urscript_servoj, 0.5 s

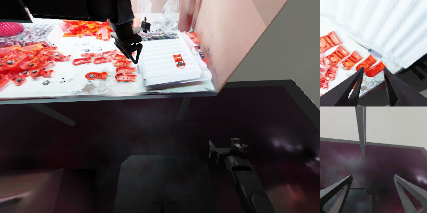R joints 41 9 -3 -116 -1 -3 19, 326 -262 -167, 83 -7 -55, 1 -99 14, 99. L joints 100 -30 -113 84 103 5 -73, 614 142 70, 0 -2 -100, -72 -69 1, 48. Torso joints 160. Base. Camera 220 23 353, 50 1 -87, 0 -100 -1
servoj([0.7136, 0.1494, -0.0517, -2.0180, -0.0184, -0.0464, 0.3241]) # right
rq_move(3) # right
servoj([1.7398, -0.5177, -1.9691, 1.4740, 1.7943, 0.0814, -1.2663]) # left
rq_move(133) # left
set_torso([0.160])
set_base([0.000, 0.000, 0.0000])

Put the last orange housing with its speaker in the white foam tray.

servoj([1.7563, -0.6261, -1.9960, 1.4777, 1.6645, -0.3124, -1.2591]) # left
rq_move(134) # left
set_base([0.000, 0.000, 0.0012])
